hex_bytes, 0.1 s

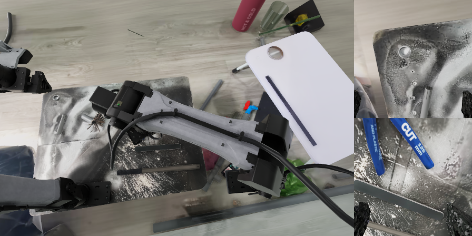R -70 513 105, 3 100 4, 86 -4 51, 73. L -453 482 232, -1 99 15, 100 1 0, 93. Camera 609, 3 96 27, 100 -4 0

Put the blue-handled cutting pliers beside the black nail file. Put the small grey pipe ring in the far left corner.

7DE8E177E7EC8418430007F37FB7F77FE7FB7F4009
